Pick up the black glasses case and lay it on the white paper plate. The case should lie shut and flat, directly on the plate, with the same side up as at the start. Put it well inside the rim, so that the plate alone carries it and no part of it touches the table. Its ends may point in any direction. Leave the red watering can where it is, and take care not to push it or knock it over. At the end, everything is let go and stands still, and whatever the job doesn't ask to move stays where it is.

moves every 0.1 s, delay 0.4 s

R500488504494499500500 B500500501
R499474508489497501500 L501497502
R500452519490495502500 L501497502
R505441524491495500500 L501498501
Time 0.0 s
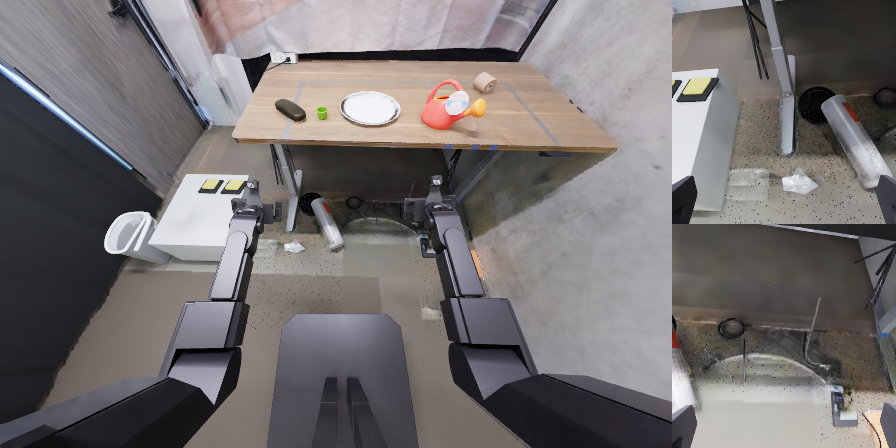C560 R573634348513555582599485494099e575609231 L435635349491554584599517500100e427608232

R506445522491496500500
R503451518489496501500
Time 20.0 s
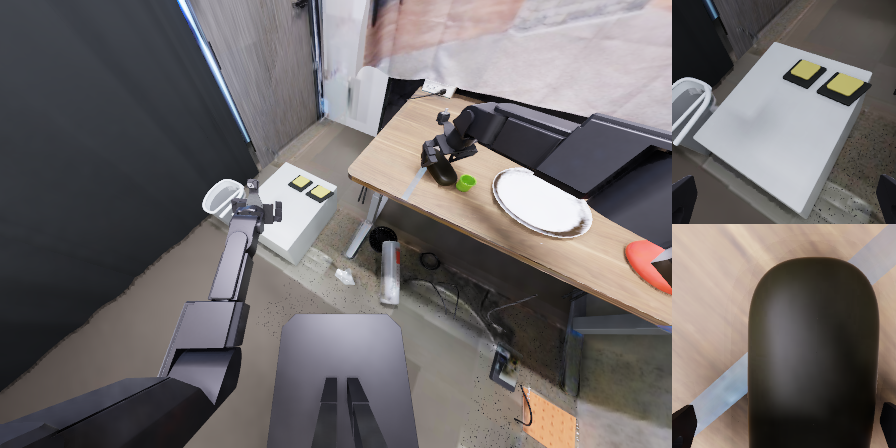C561 R581612366494598521597501524099e611541286 L435633343489554583599517502100e430606225

R507507497
R507507497
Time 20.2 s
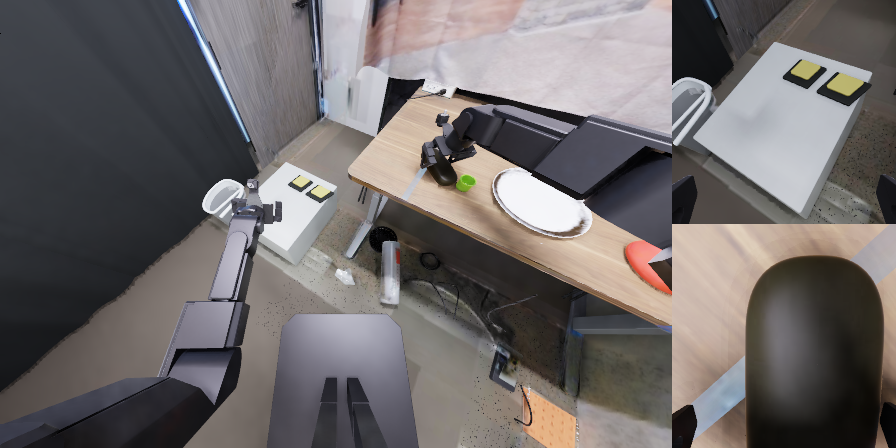C561 R581613366494598521597501524099e611541286 L435633343489554583599517502100e430606225

R506506498
R505503499
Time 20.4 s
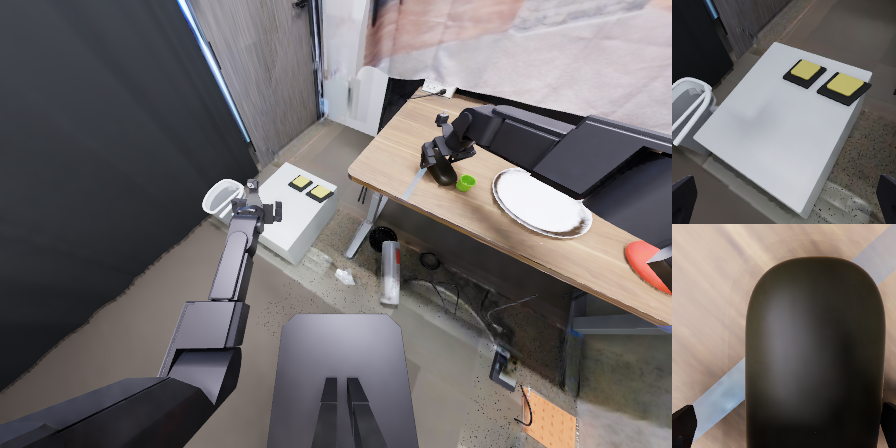C561 R581613366494598521597501524099e611541287 L435633343489554583599517502100e430606225

R503501500
hold
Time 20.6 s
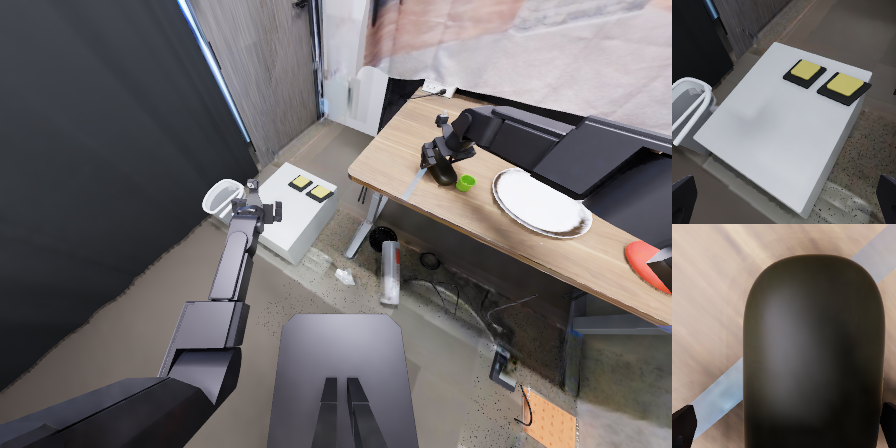C561 R582614366495598520597500523099e611541286 L435633343489554583599517502100e430606225

hold
hold
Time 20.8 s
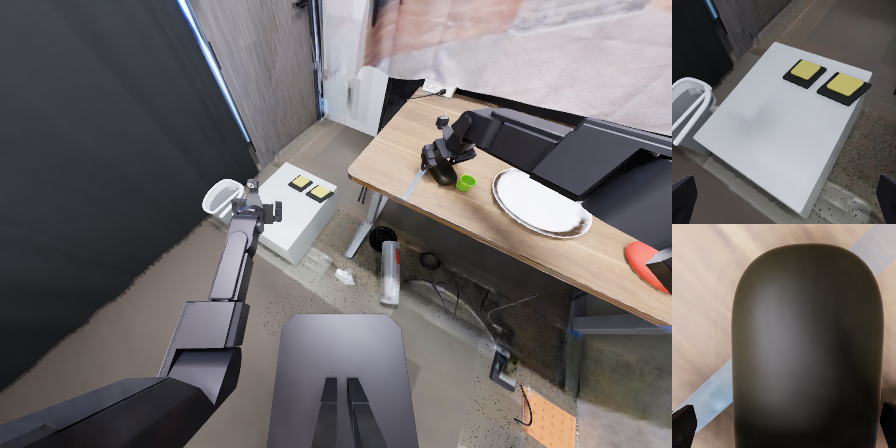C561 R583614366495598520597500523099e611542286 L435633343489554583599517502100e430606225

hold
R501499500500501500460
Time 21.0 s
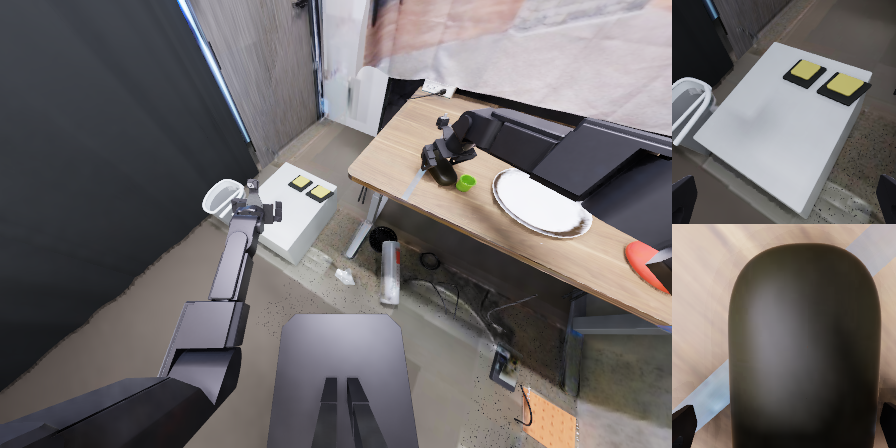C561 R583615366495598520597500523099e611542286 L435633343489554583599517502100e430606225

R501499500500501500460
R500499500500500500460
R499499500500500500460
R499499500500500500460
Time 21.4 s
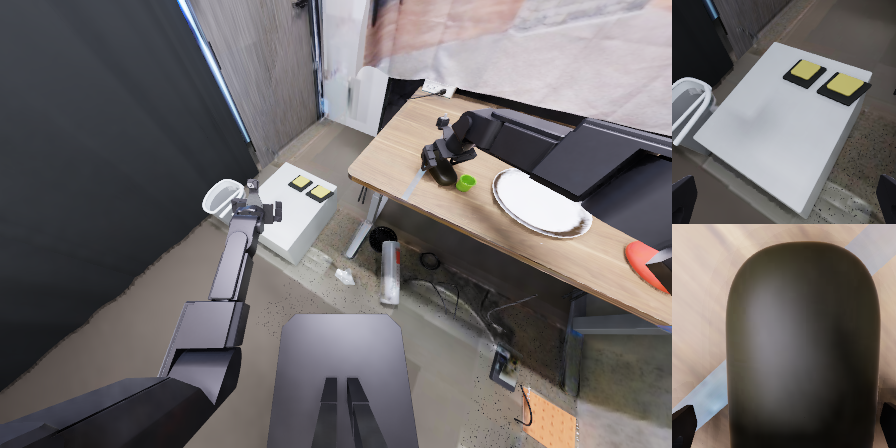C561 R583615366496598520597500523086e611542286 L435633343489554583599517502100e430606225

R499499500500500500460
R499487501
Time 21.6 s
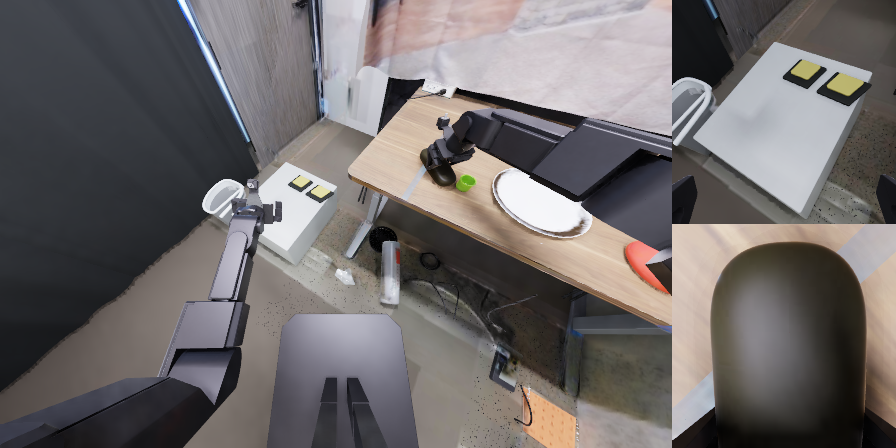C561 R583615366496598520597500522067e611542286 L435633343489554583599517502100e430606225

R499474502
R504458502
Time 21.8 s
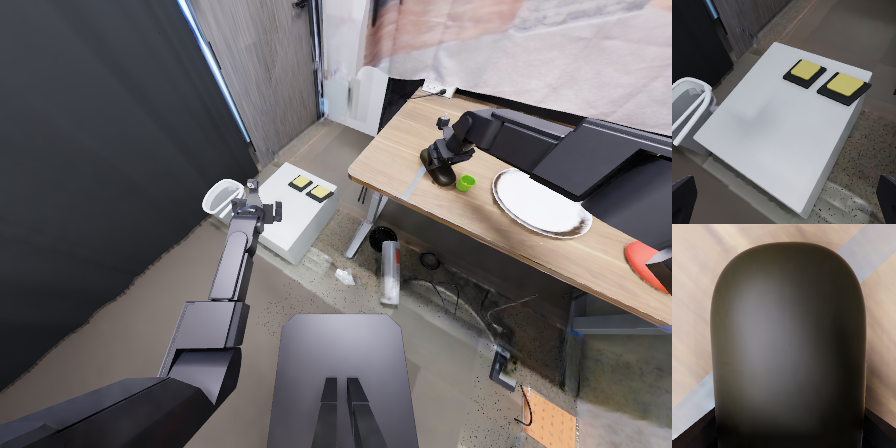C561 R583615366496598520597500522067e611542286 L435633343489554583599517502100e430606225

R510444504503501501490
R526445498504507501490
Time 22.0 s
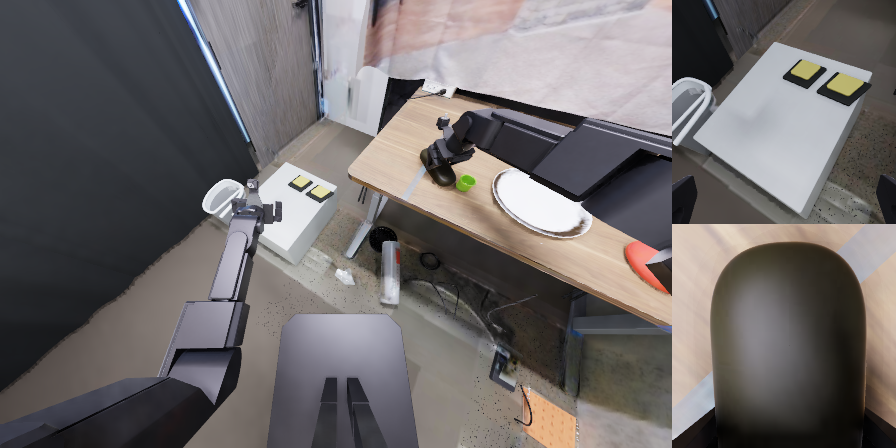C561 R583614365497598518598499522067e611541286 L435633343489554583599517502100e430606225

R535452492503511501490
R536468486502510501490
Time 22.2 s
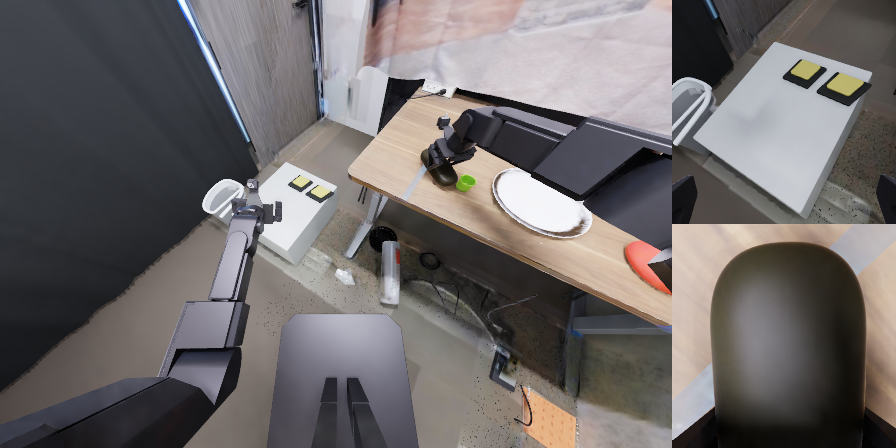C561 R584608365498599517598499522067e613538285 L435633343489554583599517502100e430606225

R533477488503508502490
R528482488502507502490
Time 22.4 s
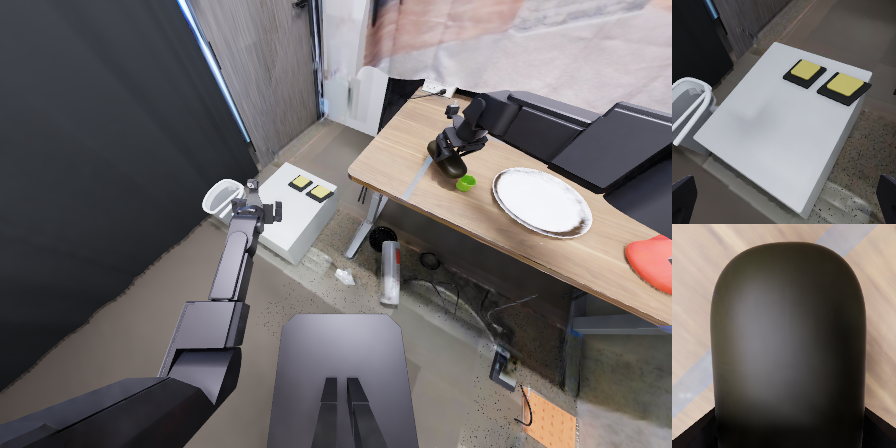C561 R590599364499598518599498515067e618534282 L435633343489554583599517503100e430606225

R529487486501508501490
R531491485501508501490
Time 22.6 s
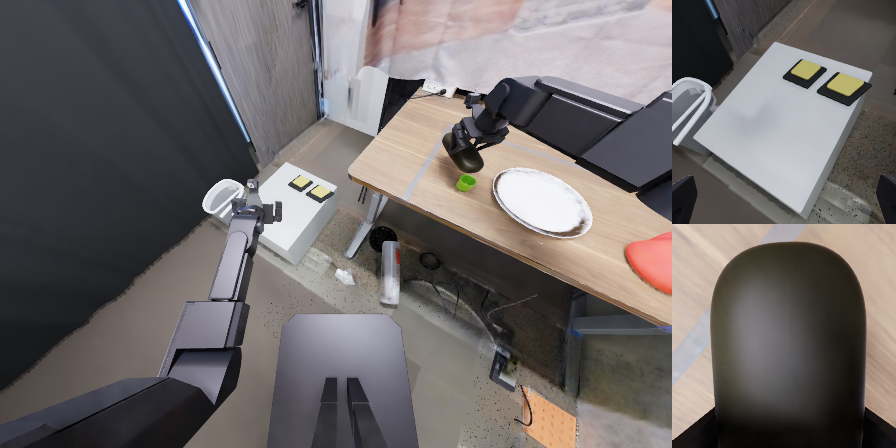C561 R597595361501598518600498509067e621532279 L435633343489554583599517502100e430606225

R532494484501508501490
R533497483501509501490
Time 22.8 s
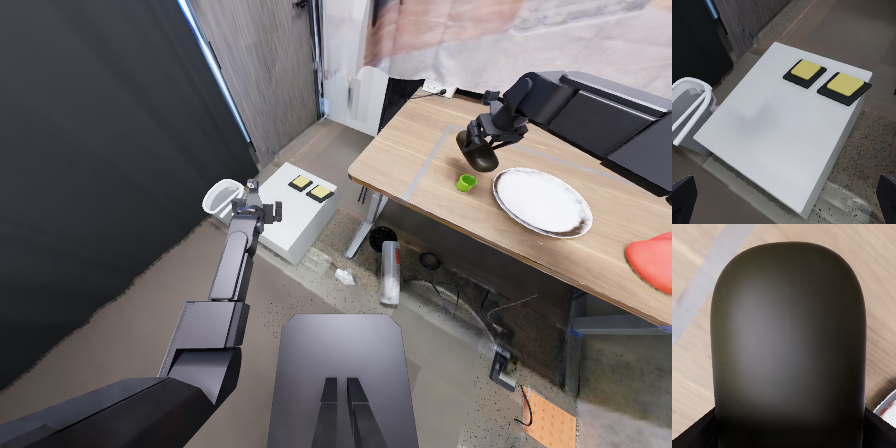C561 R603592359501598520600498504067e625531275 L435633343489554583599517502100e430606225

R532498484501509501490
R531498484501508501490
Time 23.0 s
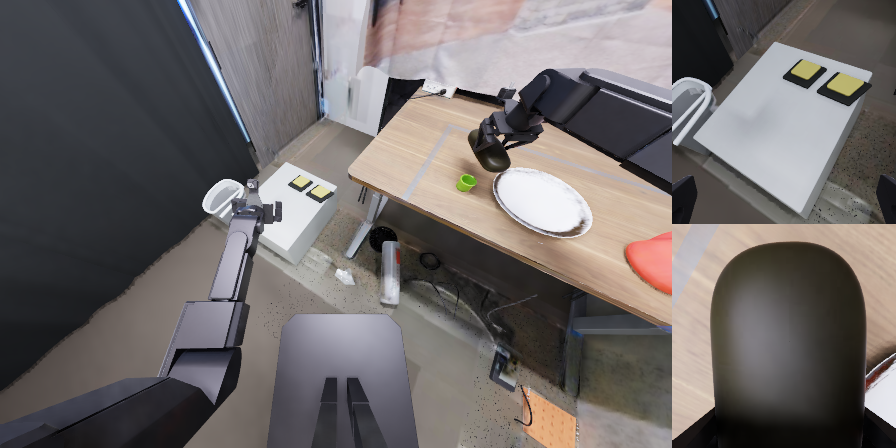C561 R610591357502598520600498498067e628530272 L435633343489554583599517502100e430606225

R532500484501508501490
R533501483501509501490
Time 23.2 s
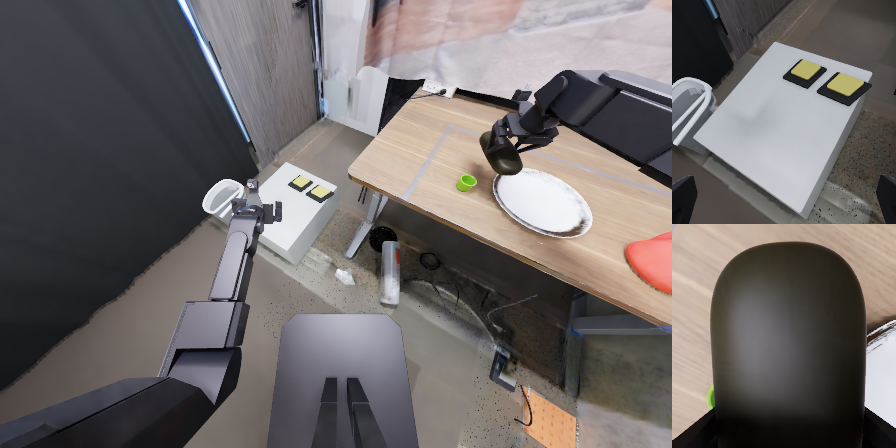C561 R617591353504598519600498492067e630529268 L435633343489554583599517502100e430606225

R535501483500510501490
R535502483500509501490
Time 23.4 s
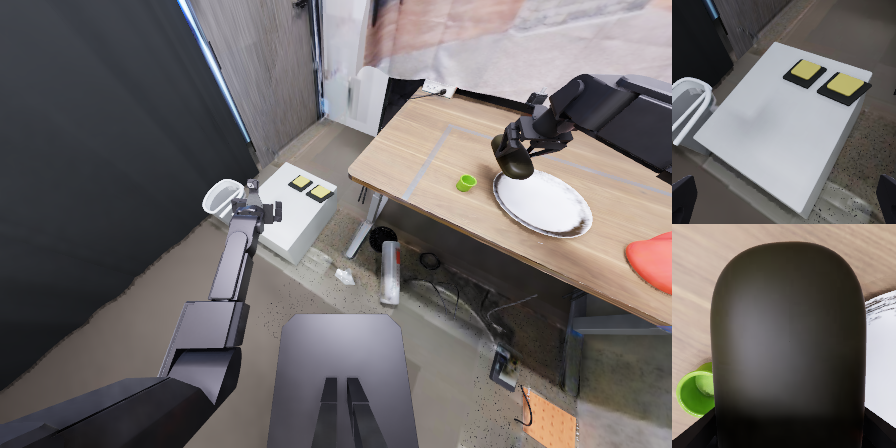C561 R623592350505598519599498486067e633529265 L435633343489554583599517502100e430606225

R536503485501510501490
R534505484501510501490
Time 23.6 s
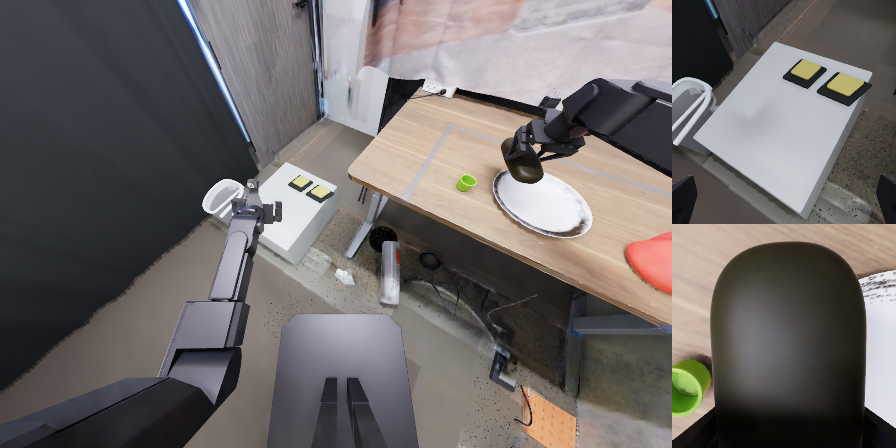C561 R629593347506598519598498481067e635528261 L435633343489554583599517502100e430606225

R523502490501507501490
R518501492501504501490
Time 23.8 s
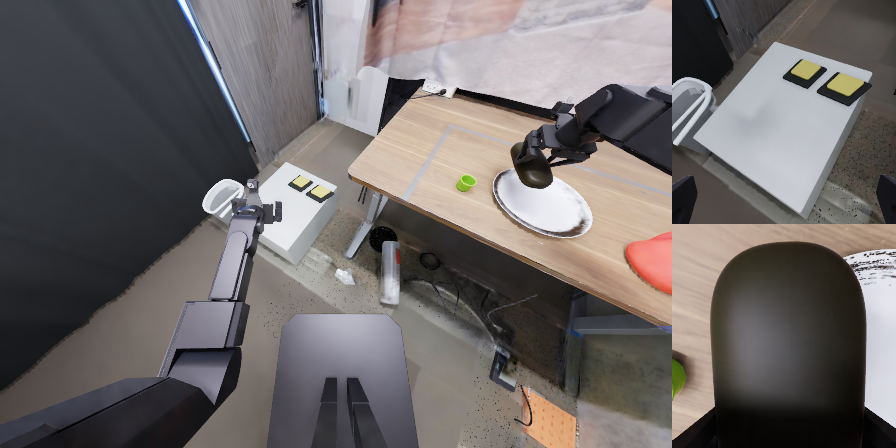C561 R634593344506598519597498476067e636528258 L435633343489554583599517502100e430606225

R516501494
R518503492
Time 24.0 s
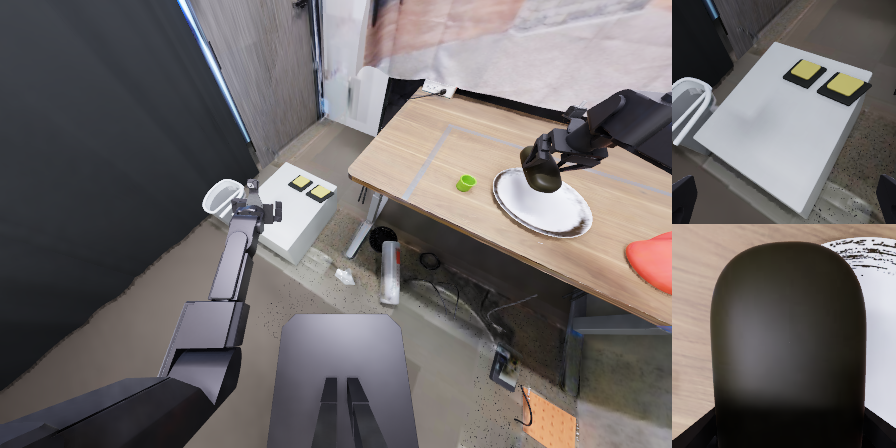C561 R640595341507598519596499471067e637528256 L435633343489554583599517502100e430606225

R519502492500503500490
R514500494500503500490
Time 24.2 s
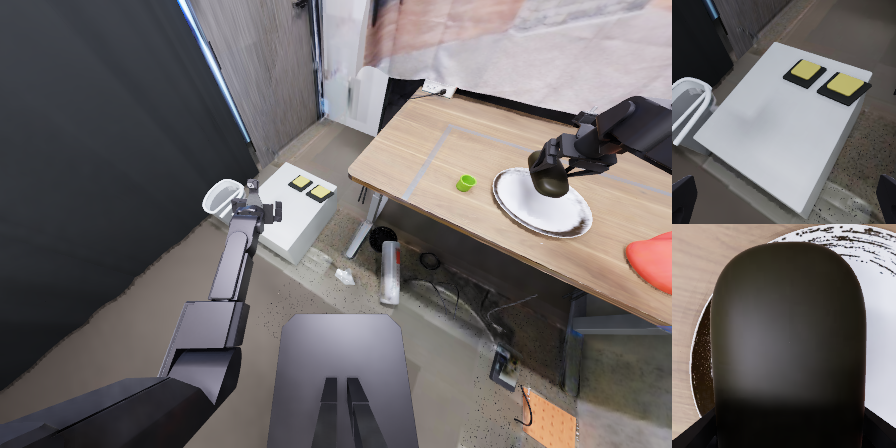C561 R643596340507598519595499469067e638528255 L435633343489554583599517502100e430606225

R511501496
R509502496
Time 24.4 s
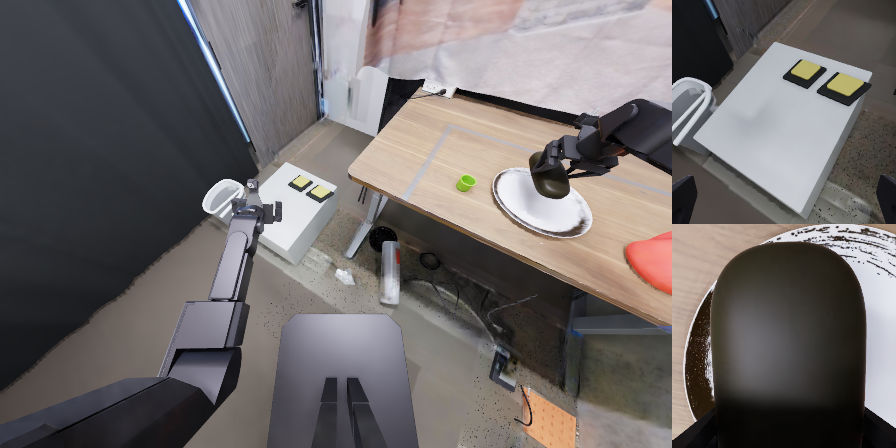C561 R645597338507598519595499469067e638528254 L435633343489554583599517502100e430606225

R509503496
R509503496
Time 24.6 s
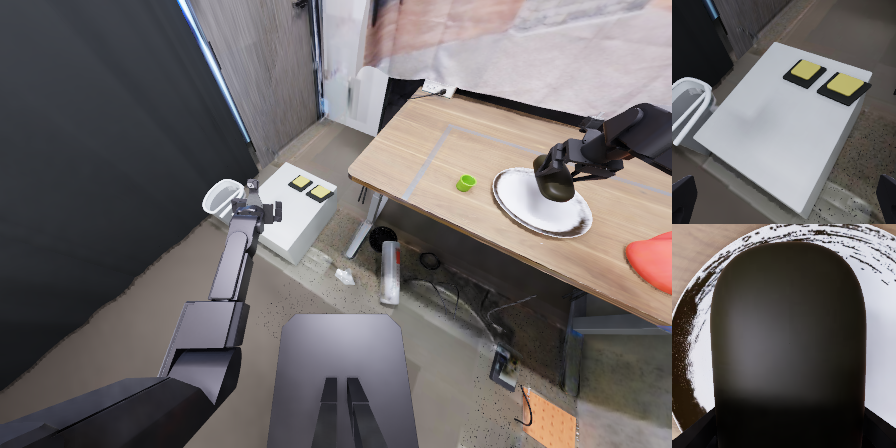C561 R648598337508598518595498468067e638528253 L435633343489554583599517502100e430606225

R509503496
R507501497
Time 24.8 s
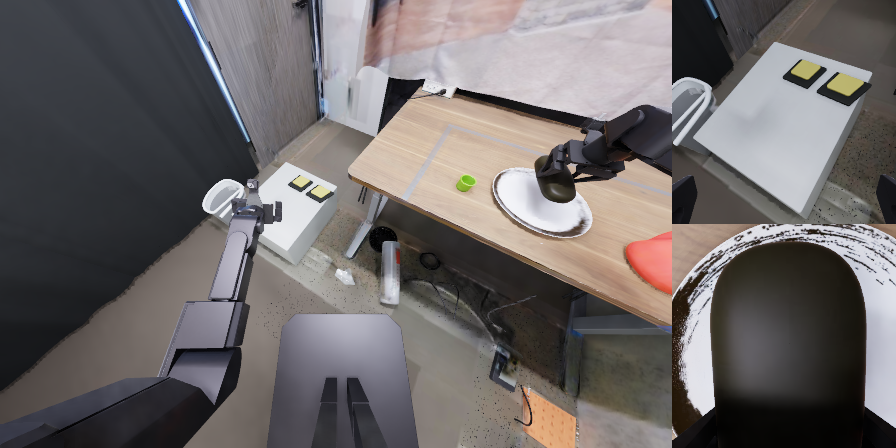C561 R648599337508598518595498468067e638528253 L435633343489554583599517502100e430606225

R506498498
R504497499
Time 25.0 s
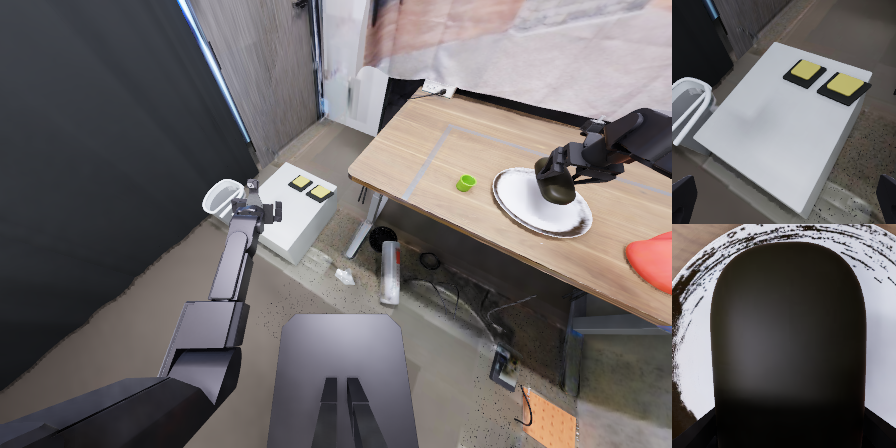C561 R649600336508598518595498468067e639528253 L435633343489554583599517502100e430606225

R504497499
R504497499
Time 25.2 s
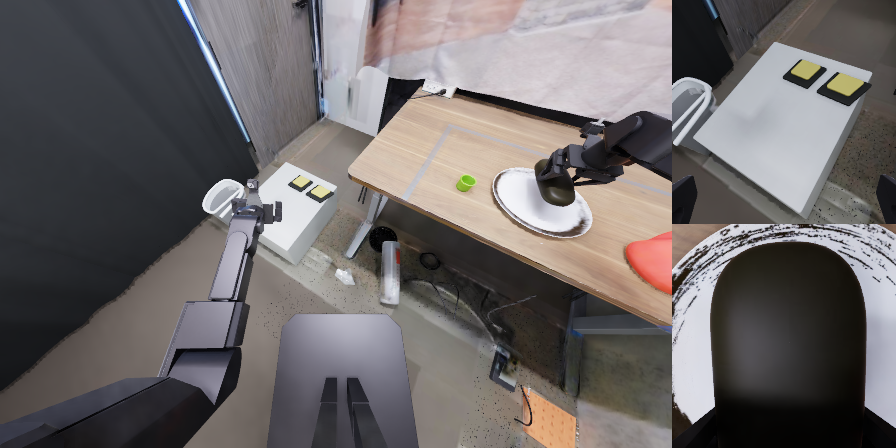C561 R650601336508598518595498468067e639529253 L435633343489554583599517502100e430606225

R504497499
R504497499
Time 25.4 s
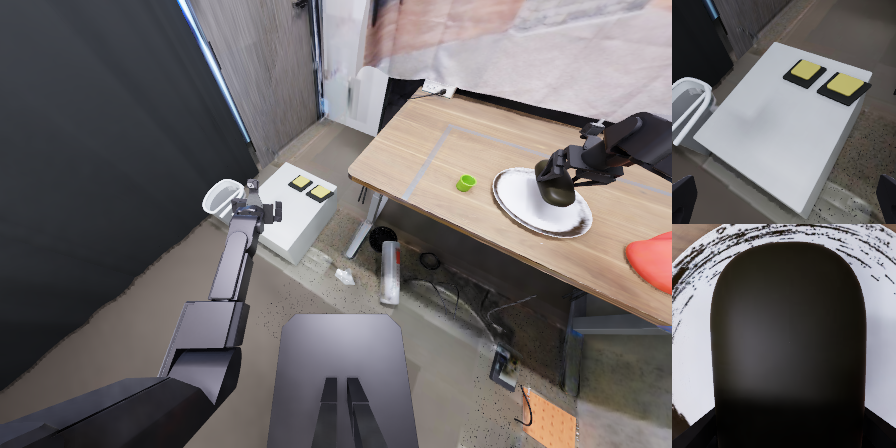C561 R650601336508598518595498468067e639529253 L435633343489554583599517502100e430606225

R503497500
R501498501
hold
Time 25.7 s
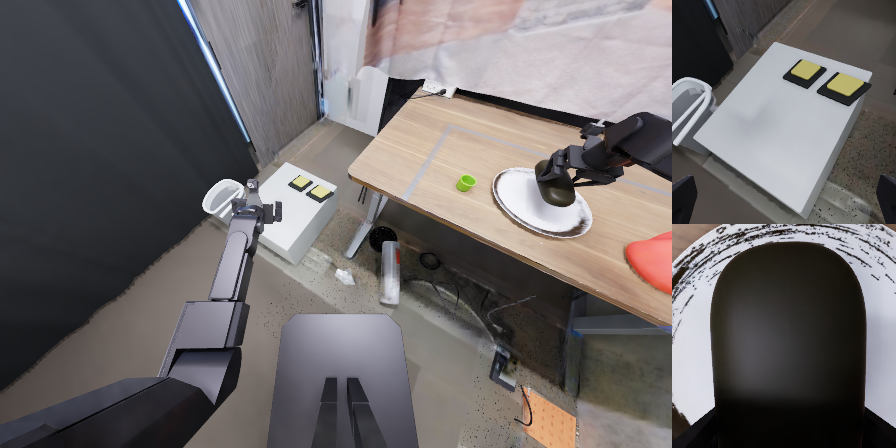C561 R650601336508598518594499467067e639528253 L435633343489554583599517502100e430606225

hold
hold
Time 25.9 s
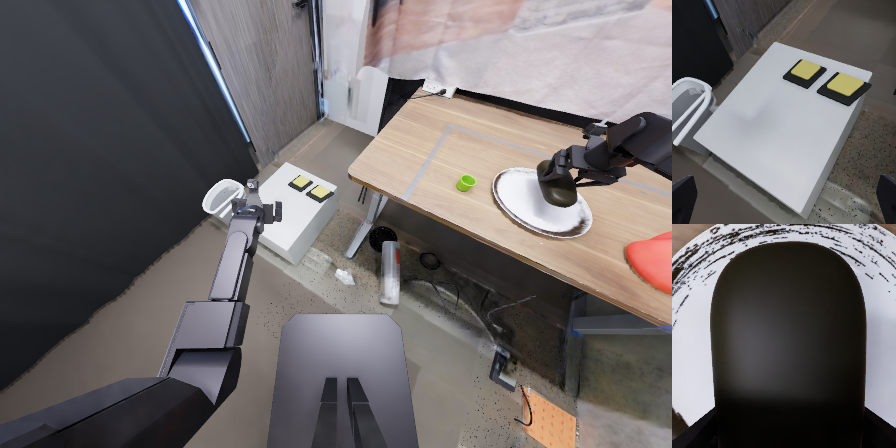C561 R651600335508598518594499467067e639528252 L435633343489554583599517502100e430606225

hold
R508508497
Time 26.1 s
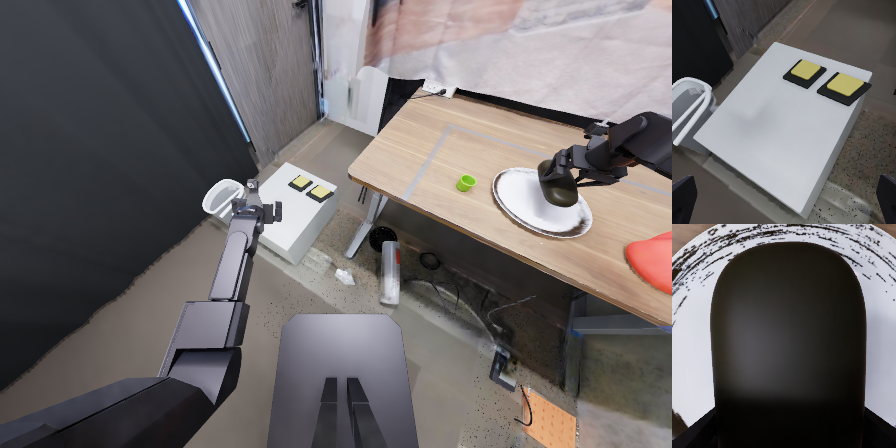C561 R651600335508598518594499466067e639528252 L435633343489554583599517502100e430606225

R515515494
R515515492
R510517493
R503517498
R502520497
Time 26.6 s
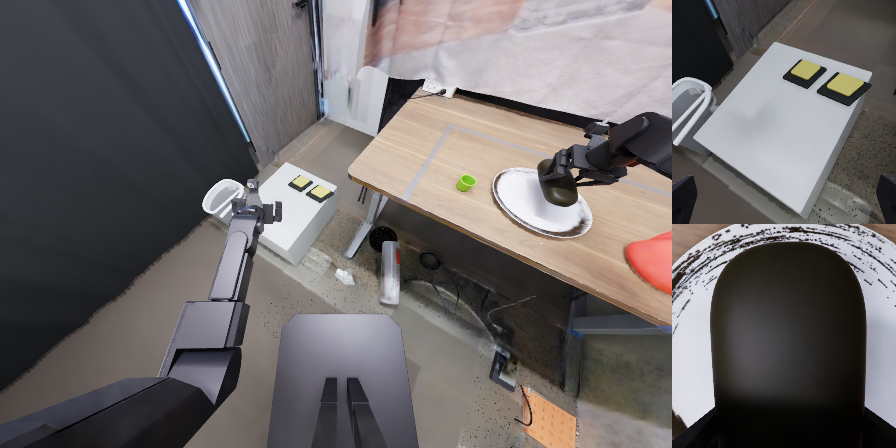C561 R653602335507598520595500468067e639529252 L435633343489554583599517502100e430606225

R499519498
R495516501
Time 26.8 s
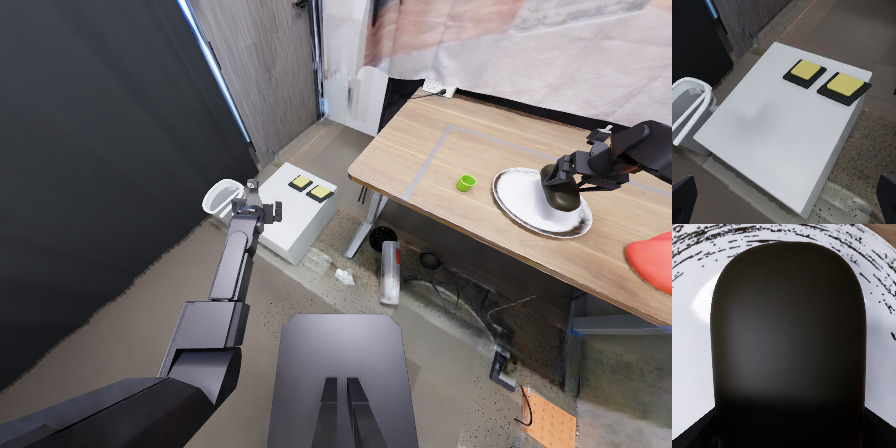C561 R656604334508598520594499466067e639529252 L435633343489554583599517502100e430606225

R494514501
R495514501
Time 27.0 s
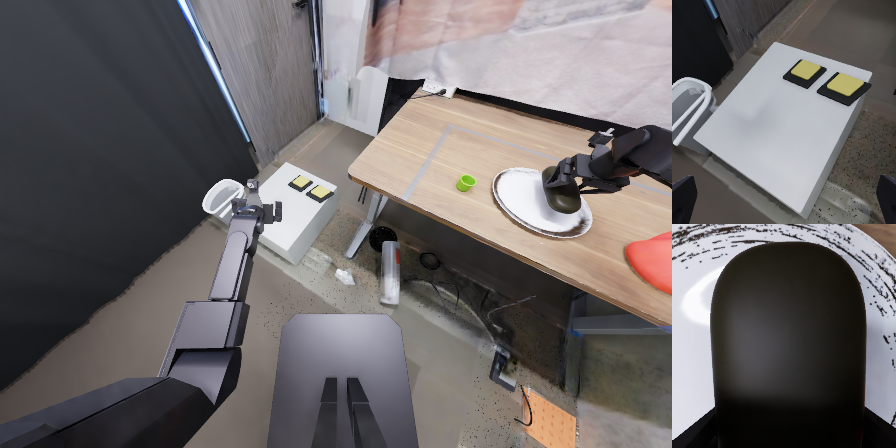C561 R658607333509598519594499465067e639530252 L435633343489554583599517502100e430606225

R494514500
R494515500
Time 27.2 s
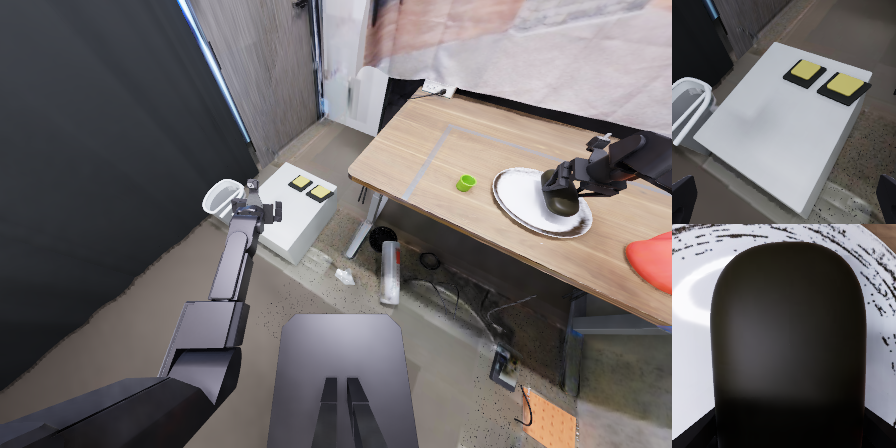C561 R659609333508598520594499465067e638531253 L435633343489554583599517502100e430606225

R494513501
R494510501
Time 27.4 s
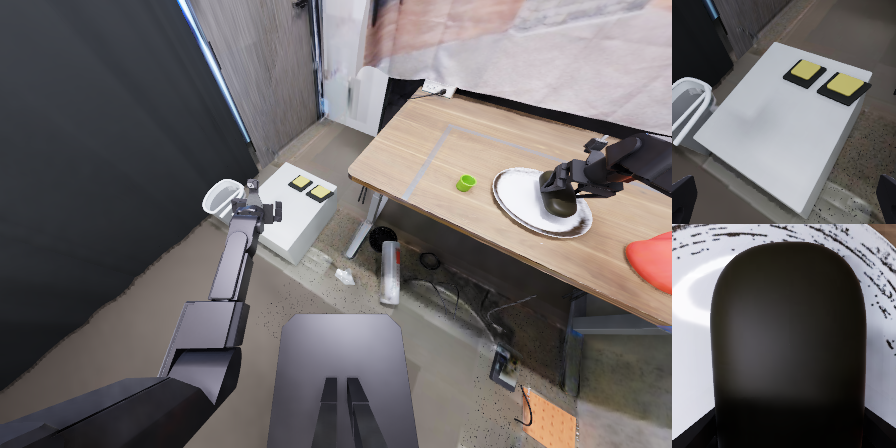C561 R659610333508598520594499465067e638532253 L435633343489554583599517502100e430606225

R493507501
R494506501
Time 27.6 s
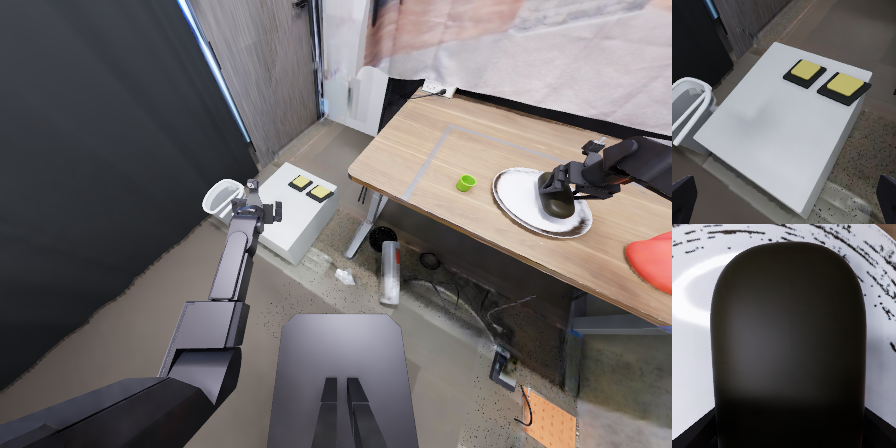C561 R659611333508598520594499465067e638532254 L435633343489554583599517502100e430606225

R494506501
R494506501
